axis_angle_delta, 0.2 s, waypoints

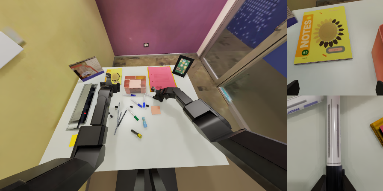R 567 -75 13, 22 45 -86, 90 -43 0, 18. L 613 278 151, 83 12 -54, 3 -99 -16, 85. Base. Camera 219 26 660, 50 1 -87, 0 -100 0

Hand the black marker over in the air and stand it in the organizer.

right position: 0.0 -0.3 0.2; rotation: 0.76 -0.64 -0.01 0.1; gripper: 0.7
left position: -1.8 -0.2 1.3; rotation: 0.62 0.32 0.71 1.4; gripper: 4.9
base: 0.0 0.0 0.0
